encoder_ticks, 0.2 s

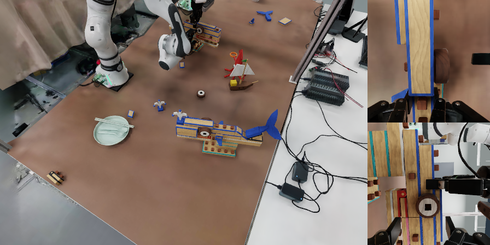R joints 37 23 -7 -148 124 94 99, 321 -81 155, 5 100 -2, 1 2 100, 71. L joints -29 16 -34 -118 12 130 -67, 278 17 170, 0 1 -100, -5 -100 -1, 32. Camera 838 -1160 901, -28 50 -82, 88 48 -1
2467,2305,1973,360,3455,3122,3176,71,1713,2235,1656,708,2185,3522,1281,32

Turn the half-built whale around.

2465,2288,1971,346,3447,3122,3179,71,1713,2235,1656,708,2185,3522,1281,0
